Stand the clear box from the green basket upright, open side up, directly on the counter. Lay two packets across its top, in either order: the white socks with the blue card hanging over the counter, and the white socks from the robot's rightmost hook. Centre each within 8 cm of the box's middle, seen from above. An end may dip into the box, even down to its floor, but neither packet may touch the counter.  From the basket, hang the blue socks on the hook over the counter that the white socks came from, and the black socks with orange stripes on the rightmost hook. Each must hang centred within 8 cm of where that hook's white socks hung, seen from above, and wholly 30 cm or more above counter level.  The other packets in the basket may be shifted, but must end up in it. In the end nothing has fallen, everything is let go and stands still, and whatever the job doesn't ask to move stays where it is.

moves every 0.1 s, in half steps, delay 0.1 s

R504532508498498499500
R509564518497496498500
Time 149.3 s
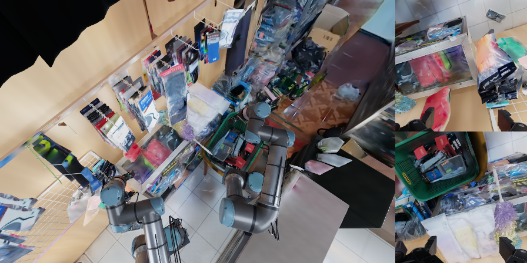C564 R557773401475589538414498448088 L400770308476587542414501448088

R517618533492494497500
R525662546491492496500
R528694555487490494493
R532716560487488494493
R532726560486486493490
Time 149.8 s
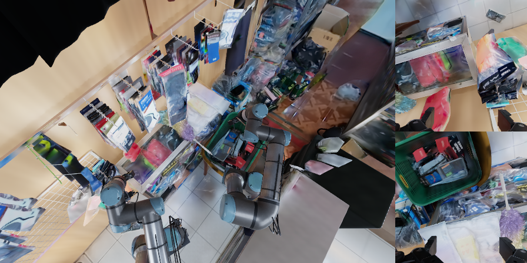C564 R559791407475591534416498446088 L400770308476587542414501448088

R534732561486486493490
R534734561484486494491
R534736561484486494494
R534736561484486494493
R532736560486488493494
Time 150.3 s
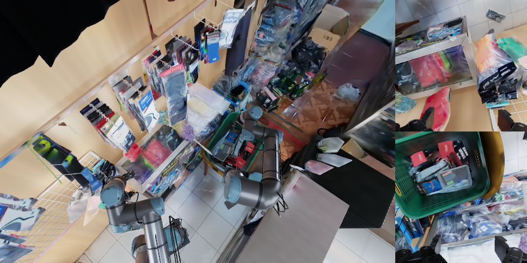C564 R564825416476594525420496440077 L400770308476587542414501448088

R532736560486488493493
R532736560486488493494
R532736560486486493493
R532736560484486494494
R532738560484486494493
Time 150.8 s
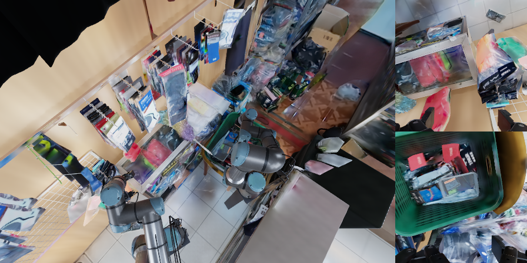C564 R570864427478596515424493435069 L400770308476587542414501448088

R533736563486486496494
R533738563487486494493
R533738563487486494494
R533738563486486493493
R533738563486486493494
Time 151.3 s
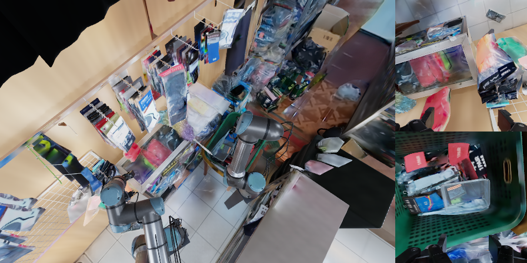C564 R575896436480598507429491431062 L400770308476587542414501448088

R535738562486486493493
R535738562486486493494
R534736561486486493493
R534734561484488494494
R529706553487488494494
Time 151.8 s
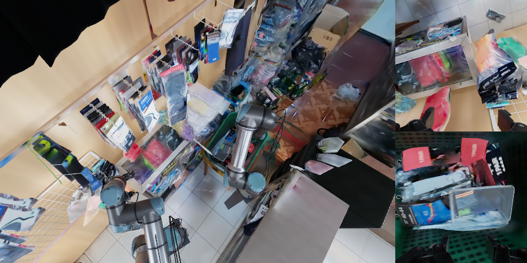C564 R580931446484599499433488427055 L400770308476587542414501448088

R525678546489490495500
R516626530492494497500
R509580518496496499500
R503546509
R502524504
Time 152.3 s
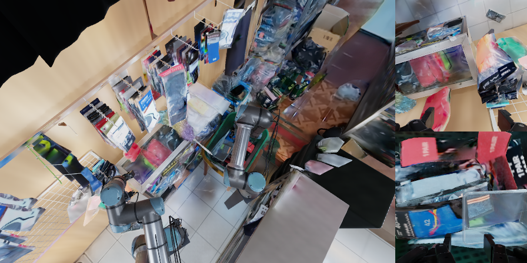C564 R583955452486599493436485424050 L400770308476587542414501448088

R502512501
R500506500
hold
hold
hold
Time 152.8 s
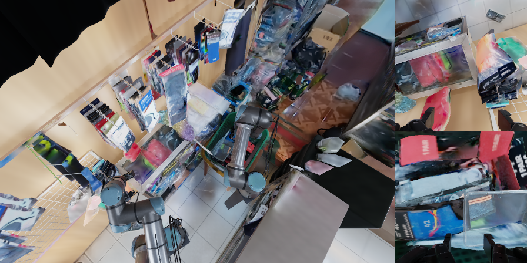C564 R583957452485599492437485424050 L400770308476587542414501448088

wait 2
R497524498
R493550496502500501500
R490584493503498502494
R487610491504498505494
R483622489504498505490
R483626489504498505490
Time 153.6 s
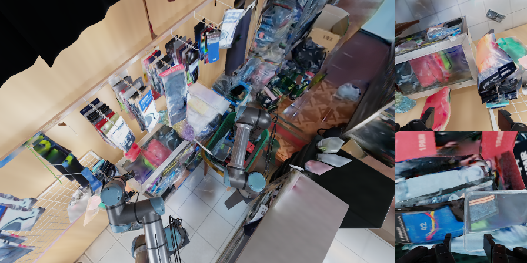C564 R582965451484599493437485424048 L400770308476587542414501448088

R485612490502500504491
R487596491502500501493
R488582492502500501493
R489570495500500500494
R491550496
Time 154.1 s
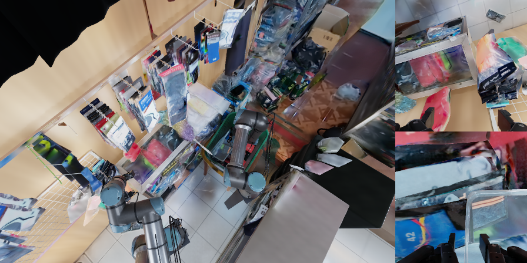C564 R580981450483598494438485423038 L400770308476587542414501448088

R494534498
R496520499500500500465
R497510501500500500466
R499506502500500500466
hold
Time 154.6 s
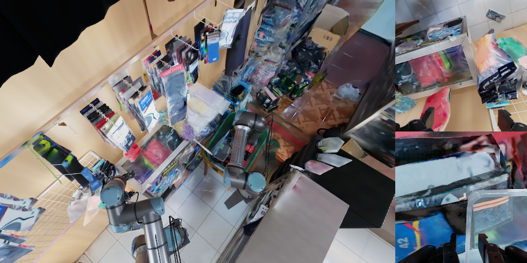C564 R579986449483598494438484423025 L400770308476587542414501448088

R499502502500500500476
R500500500500500500490
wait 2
R501466498
R502434497
R506382494
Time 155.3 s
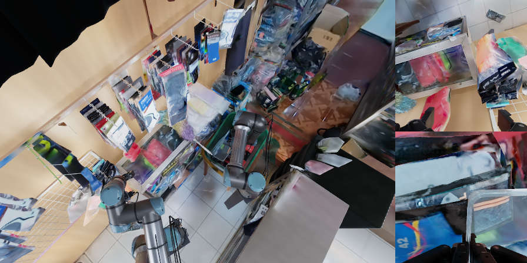C564 R579986449483598494438484423004 L400770308476587542414501448088

R509338497
R512308496
R513288494
R514278493
R514274493
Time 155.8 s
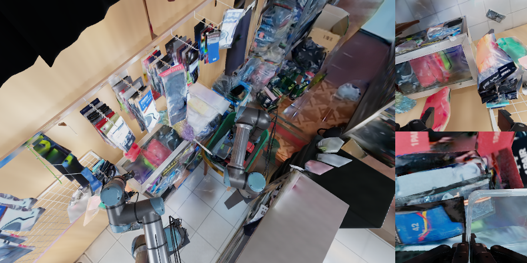C564 R580963449483598494438484423004 L400770308476587542414501448088

R516272491
R516272491
R514272490
R514272490
R514272490
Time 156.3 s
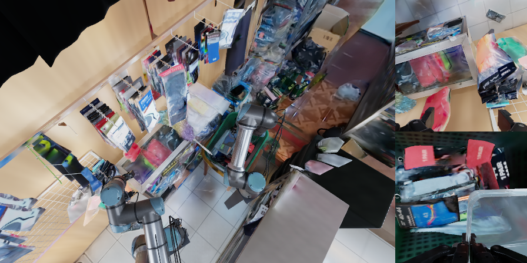C564 R582929448483598494438484423004 L400770308476587542414501448088

R514272490
R514272490
R514272490
R512272489
R512272489
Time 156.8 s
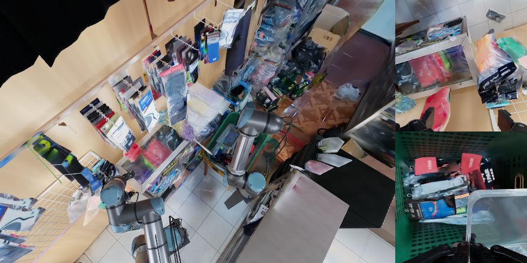C564 R584892446483598494438484423004 L400770308476587542414501448088

R509278487
R504282483
R492298473502500501496
R480312465
R461332450505500503496
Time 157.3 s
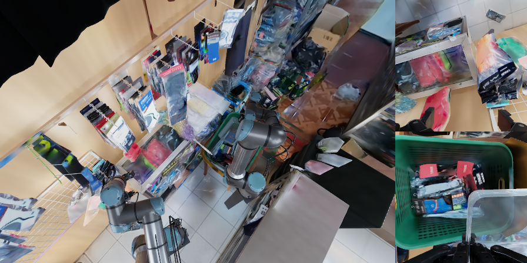C564 R585863444482598494438484423004 L400770308476587542414501448088

R445350439505500503496
R423372422507502504496
R404392407506502506496
R380418388506502506496
R363438374507502507496
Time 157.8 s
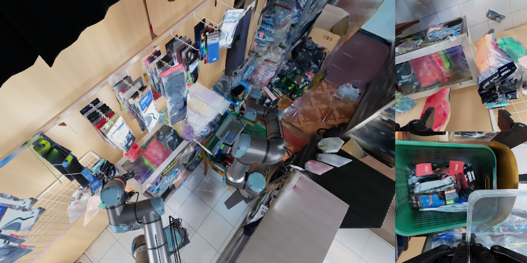C564 R576841435480598496438485423004 L400770308476587542414501448087

R346460360507502507496
R335474351508502510496
R327484345508502510496
R323488343509502511496
R320492341509502511496
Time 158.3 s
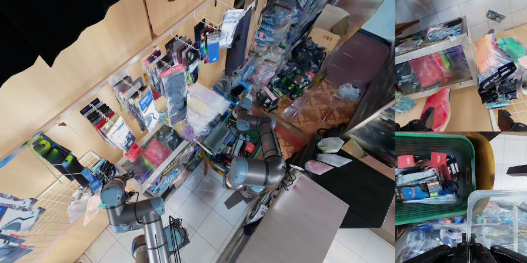C564 R553835414476597500437485424004 L400770308476587542414501448087

R321492339509502511496
R321494339509502511496
R320492338508502510496
R320494341508502510496
R320494341508502510496
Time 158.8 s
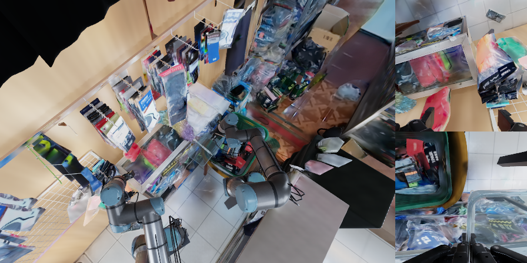C564 R525834391471596504437485424004 L400770308476587542414501448087

R318496354508502510496
R318500369509502508496
R318506395507502507496
R317514418507500507496
R317518450506500506496
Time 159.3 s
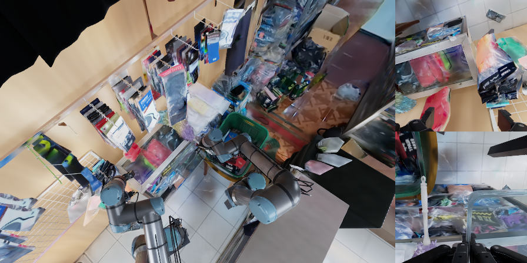C564 R498834370467594508437485424004 L400770308476587542414501448087

R319524472506500506496
R321530501504500505496
R321536522
R320542546
R320548565
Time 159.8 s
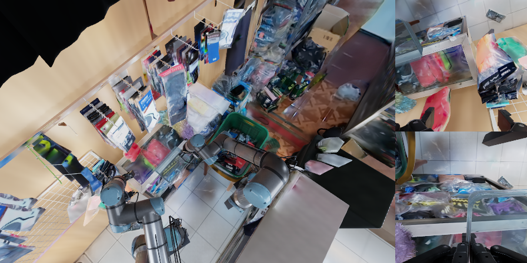C564 R471838367465593510438485423004 L400770308476587542414501448087

R319552576
R320554586
R331558584
R343562580
R382574561
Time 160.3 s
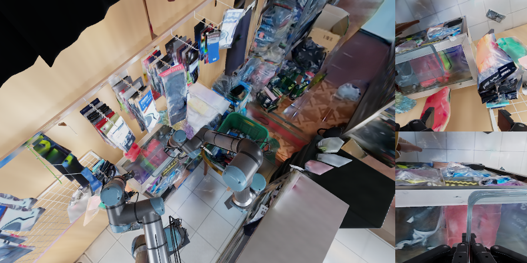C564 R445845378465593510438485423004 L400770308476587542414501448087

R416586543
R450588524
R474586514
R486574507
R494562506
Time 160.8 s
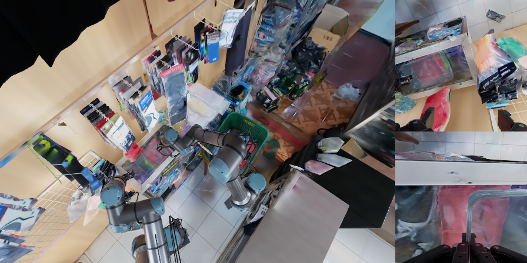C564 R432859384465593511438485423004 L400770308476587542414501448087

R499544502
R500528500
R500514500
R500506500
hold
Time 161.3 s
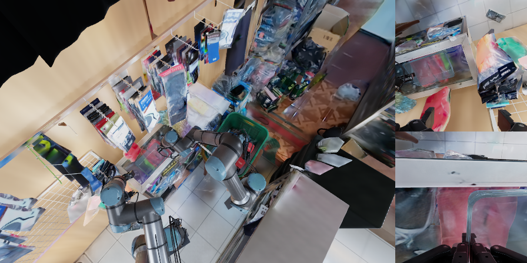C564 R432864385464593511438485423004 L400770308476587542414501448087

hold
hold
hold
R500500500500500500528
R500500500500500500528
R500498500500500500528
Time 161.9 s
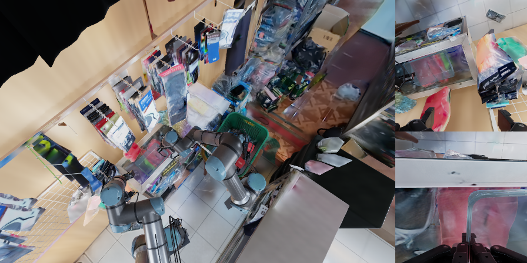C564 R432864385464593511438485423004 L400770308476587542414501448087

R500498500500500500528
R500498500500500500520
R500498500500500500506
R512468496
R523440494
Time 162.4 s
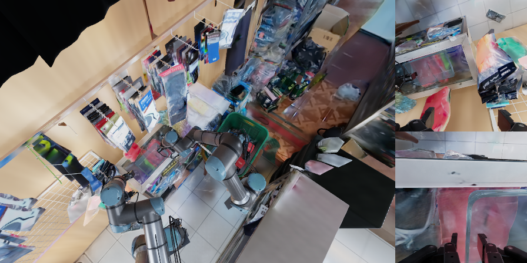C564 R432864385465593511438485423032 L400770308476587542414501448087

R533416491
R538400490
R530420491
R521444494
R512468496
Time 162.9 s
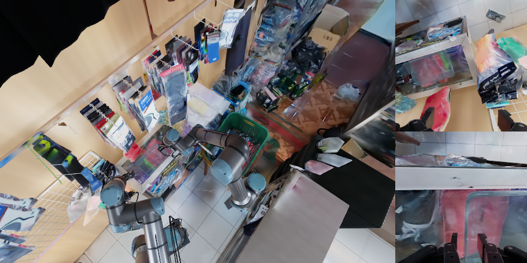C564 R436853383465593511438485423032 L400770308476587542414501448087

R506484499
R503492499
hold
R499504502
R499506502
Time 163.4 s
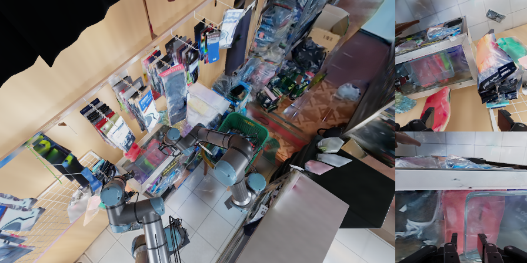C564 R437849383464593511438485423032 L400770308476587542414501448087

R497506501
R497506501
R497506501
R499504502
R500502500
hold
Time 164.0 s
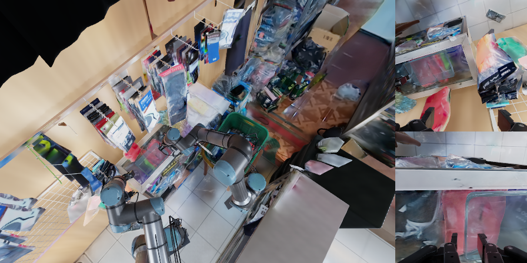C564 R437850383465593511438485423032 L400770308476587542414501448087

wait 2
R528478502504500498500
R555458503507500497500
R602426506512500493500
R641400508517498489500
R670382513521498487500
R686370516523496487500
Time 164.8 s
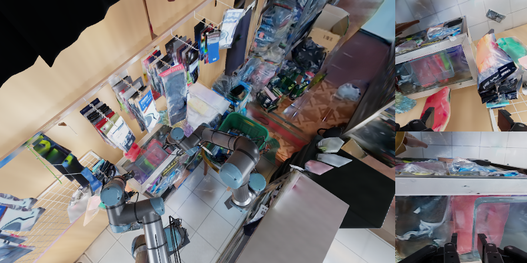C564 R449841384467593516438491422032 L400770308476587542414501448087

R693372528531494487500
R697376540533494486500
R696388559542490487500
R695396575548488486500
R691410599555486486500
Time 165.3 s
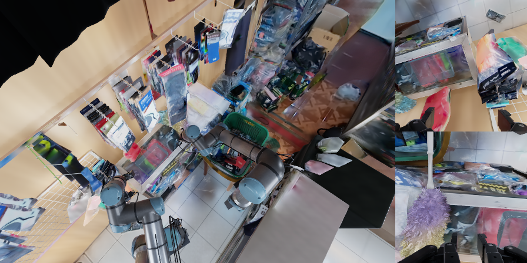C564 R475824389472592529440507420032 L400770308476587542414501448087

R688418619562482486500
R686428636567480487500
R682434649572478486500
R678438655578478485500
R673440659579480483500
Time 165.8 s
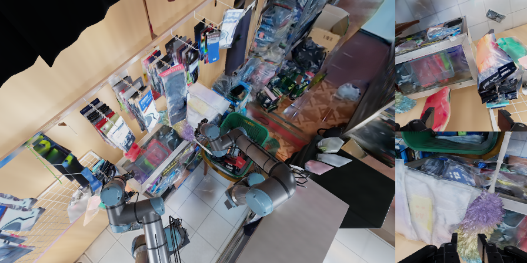C564 R503812408473580554449536422032 L400770308476587542414501448087

R667442660584482479500
R660442660585486477500
R651442659590490474514
R645442657592492470515
R636442656596498468527
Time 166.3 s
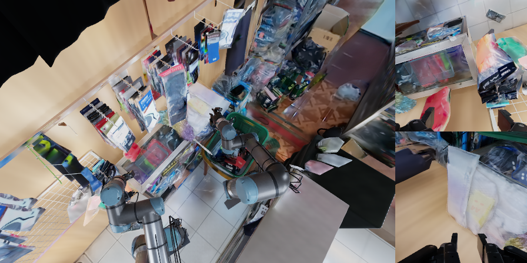C564 R527803433473552581460570441032 L400770308476587542414501448087

R627444655600502466526
R619444652601504464530
R612444652604508464524
R607446649605510462528
R604450647605510462523
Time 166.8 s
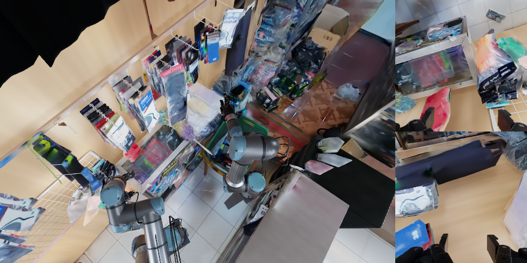C564 R545794458479509597474596486062 L400770308476587542414501448087

R590458628592510467522
R577468607579508471517
R555480573557506480510
R535490545535504487506
R519496522519502493500
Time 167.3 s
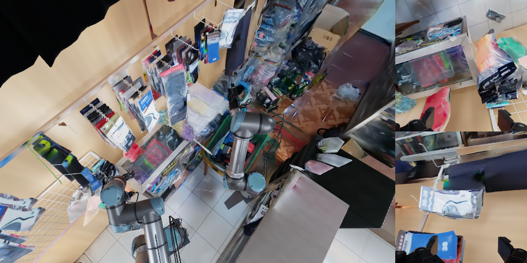C564 R558787476482468593490595530086 L400770308476587542414501448087

R509498511509502497500
R504500505
hold
hold
hold
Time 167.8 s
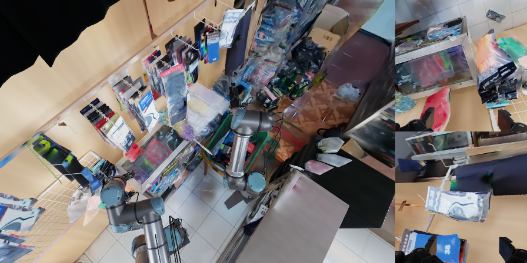C564 R560787478482463591492593537087 L400770308476587542414501448087

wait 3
R499496526500498500500
R498494554502496501500
R494486595504494501500
R494484628506494502500
R491480650506492502500
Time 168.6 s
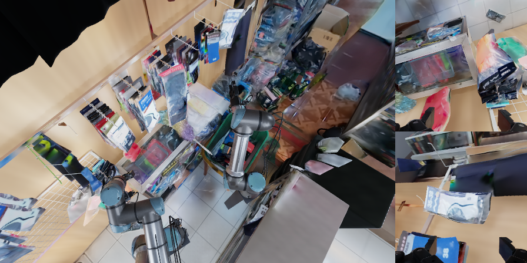C564 R560786484481462590492592537087 L400770308476587542414501448087

R491478665506492502500
R489476671506492502500
R489476675508492503500
R489476675508492503500
R489476675508492503500
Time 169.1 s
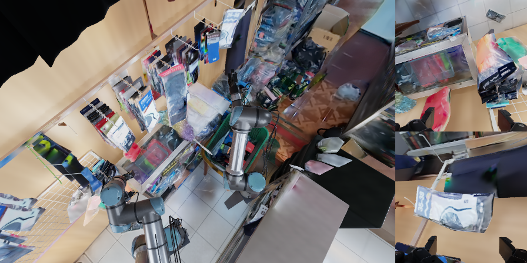C564 R558783511478458588490591540087 L400770308476587542414501448087

R491478658506492502500
R492482637506492502500
R493488597504494501500
R495492562
R497496534
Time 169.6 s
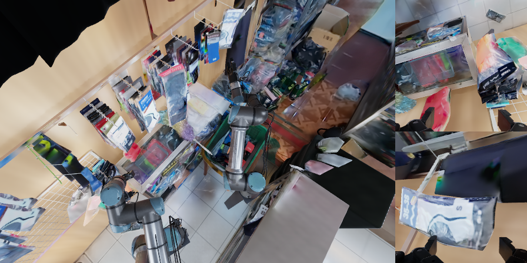C564 R557780532475455586488589543087 L400770308476587542414501448087

R497498515
R498500506
hold
hold
hold
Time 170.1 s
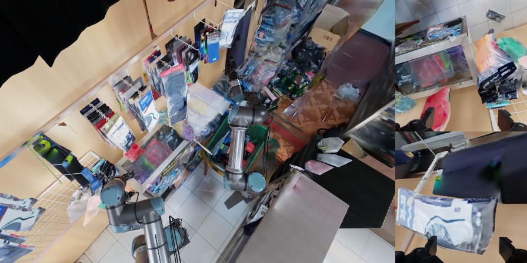C564 R557780534475455586487589543087 L400770308476587542414501448087

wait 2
R492500530502502501500
R484500559
R474498596503504502500
R469498621506504502500
R468492623506504502500
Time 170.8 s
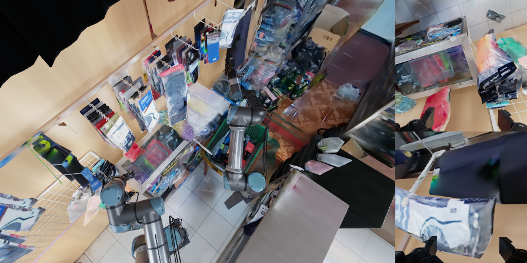C564 R555780540475454585487589544087 L400770308476587542414501448087

R469486614504502501500
R472474599
R475466587
R482460567
R488458550
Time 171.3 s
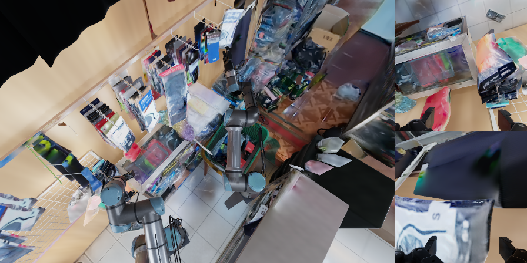C564 R551777557476452585487588546087 L400770308476587542414501448087

R497466515508498503500
R506474484516496506500
R515484452524494507500
R522490428530492508500
R533494407534490511492
